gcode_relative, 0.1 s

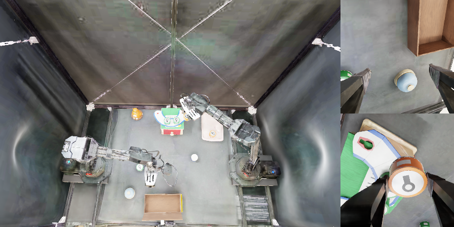R 286 -95 192, 1 0 -100, -84 -54 -1, 43. L -82 112 131, -32 0 -95, -95 -2 32, 72. Camera -212 17 1258, 43 -1 -90, 1 -100 1

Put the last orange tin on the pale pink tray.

T1 G91 G1 X2.7 Y-26.3 Z-5.0 A0.0 B0.0 C0.0 S31.5
T2 G91 G1 X15.7 Y14.7 Z-10.3 A-0.1 B-3.7 C0.1 S72.9
